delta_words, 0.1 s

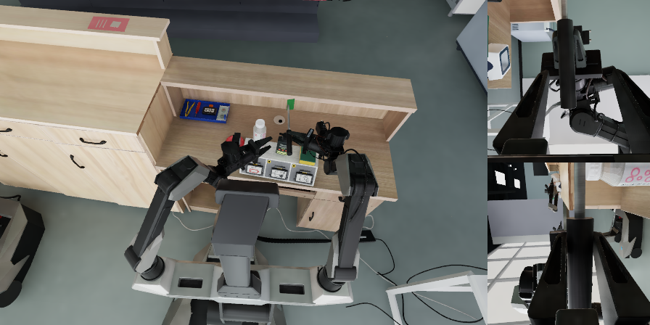R 178 806 607, -86 8 51, 8 100 -2, 20. L 88 792 559, 82 1 57, 2 -100 -1, 51. Camera 1104, -1 86 51, 100 1 0

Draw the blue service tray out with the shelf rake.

R left 9 up 8 away 1 tipaway 1 tipleft 1 close 20 L right 7 up 1 away 1 cw 1 tipright 1 close 1
